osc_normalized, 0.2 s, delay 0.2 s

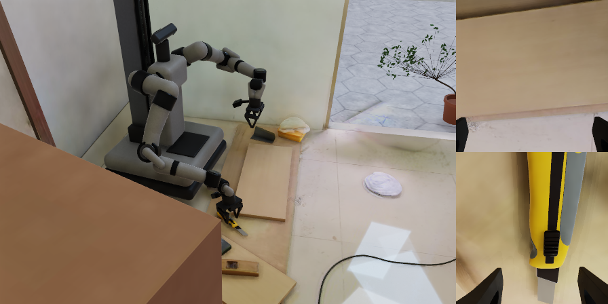R 405 -288 58, 16 -9 -98, 52 85 0, 53. L 372 166 300, 2 -1 -100, -2 100 -1, 89. Camera 818 -1526 1309, -27 78 -56, 94 33 0

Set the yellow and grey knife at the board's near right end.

[0.000, 0.013, -0.098, -0.004, -0.004, 0.001, -0.20, 0.000, 0.000, 0.000, 0.000, 0.000, 0.000, -0.98]
